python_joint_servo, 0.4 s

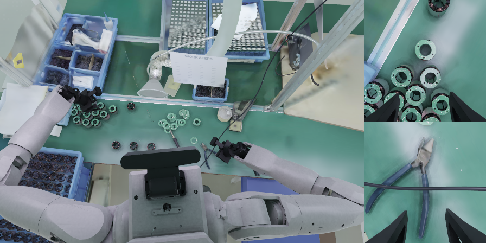R joints 14 -75 34 124 -40 -38 7, 307 -254 57, 23 36 -91, 81 -59 -3, 44. L joints 64 66 -84 -84 27 25 55, 605 386 157, 12 -34 -93, -94 -34 0, 55. Camera 39 -44 1306, 35 -2 -94, -9 -100 -1
right.servo_j([0.243, -1.300, 0.596, 2.168, -0.704, -0.664, 0.121])
right.gripper.move(0.044)
left.servo_j([1.109, 1.154, -1.462, -1.457, 0.472, 0.441, 0.958])
left.gripper.move(0.055)

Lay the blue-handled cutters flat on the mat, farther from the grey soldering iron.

right.servo_j([0.226, -1.280, 0.607, 2.155, -0.678, -0.672, 0.141])
right.gripper.move(0.035)
left.gripper.move(0.056)
